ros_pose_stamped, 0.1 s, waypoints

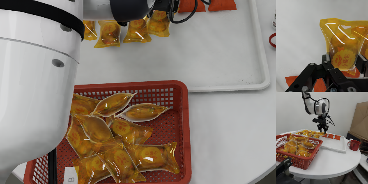R 776 -5 88, 17 -8 -98, 13 99 -5, 48. Camera -97 -209 855, 61 21 -76, 19 -97 -12
pose: {position: {x: 0.7759, y: -0.0049, z: 0.0877}, orientation: {x: 0.063, y: 0.993, z: -0.033, w: 0.090}}
gripper: {position: 0.0483}

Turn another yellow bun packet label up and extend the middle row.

pose: {position: {x: 0.8055, y: -0.0139, z: 0.0366}, orientation: {x: -0.068, y: 0.991, z: -0.036, w: 0.106}}
gripper: {position: 0.0083}
